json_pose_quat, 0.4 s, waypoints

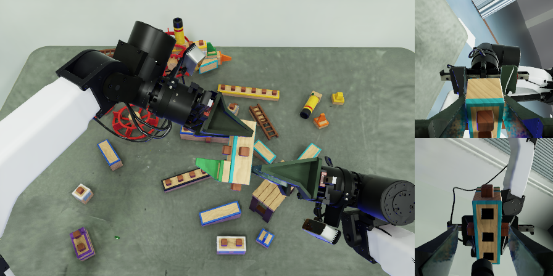R 225 -93 296, 12 97 21, -46 -13 88, 48. L 268 -60 333, -24 -91 -34, -50 -18 85, 31. Camera -7 -8 715, 57 0 -82, 1 -100 0
{"right": {"position": [0.225, -0.093, 0.296], "rotation": [0.221, -0.107, 0.620, 0.745], "gripper": 0.048}, "left": {"position": [0.268, -0.060, 0.333], "rotation": [0.572, 0.767, -0.286, 0.055], "gripper": 0.031}}

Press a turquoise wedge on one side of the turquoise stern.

{"right": {"position": [0.324, -0.105, 0.292], "rotation": [0.229, 0.047, 0.642, 0.730], "gripper": 0.057}, "left": {"position": [0.307, 0.007, 0.296], "rotation": [0.509, 0.855, -0.087, 0.048], "gripper": 0.000}}
